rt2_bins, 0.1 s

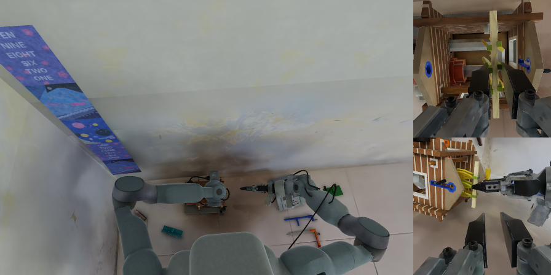R 366 -160 255, 15 93 -33, -16 35 92, 16. L 393 -17 182, 26 -2 -97, -8 -100 0, 13. Camera 64 36 1572, 41 -3 -91, -8 -100 -1

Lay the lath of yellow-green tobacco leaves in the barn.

0 128 128 128 128 128 128 213 127 128 126 128 128 128 255
